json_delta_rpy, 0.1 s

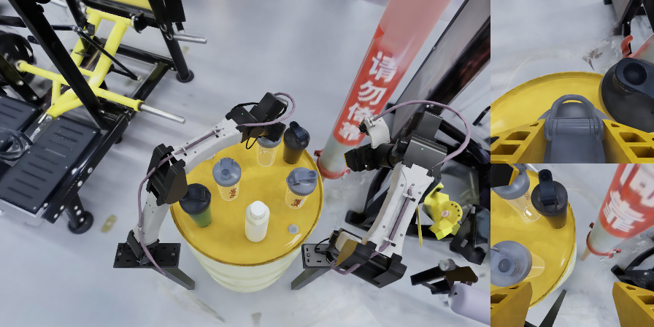R 222 -336 306, 57 26 -78, 40 -92 -2, 66. L 395 -107 196, 57 -35 -74, -54 -84 -1, 42. Camera -199 -17 986, 49 0 -87, 0 -100 0

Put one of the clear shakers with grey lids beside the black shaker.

{"right": {"grip": 0.71}, "left": {"position": {"x": 0.1, "y": -0.4, "z": 0.8}, "grip": 0.40}}
